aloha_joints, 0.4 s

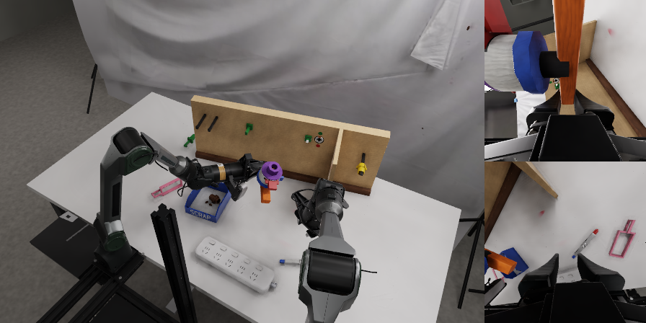R joints 4 91 -65 9 56 42, 306 -156 149, 17 21 -96, -42 -87 -26, 34. L joints -22 109 -46 20 -51 95, 423 54 171, 77 -62 -15, 6 31 -95, 22. Camera -314 -331 1018, 60 38 -70, 53 -85 0
[-0.379, 1.903, -0.795, 0.358, -0.885, 1.655, 0.22, 0.061, 1.588, -1.128, 0.158, 0.973, 0.737, 0.34]

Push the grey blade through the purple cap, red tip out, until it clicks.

[-0.379, 1.903, -0.795, 0.358, -0.885, 1.655, 0.00, -0.097, 1.785, -1.124, 0.204, 1.024, 1.002, 0.34]
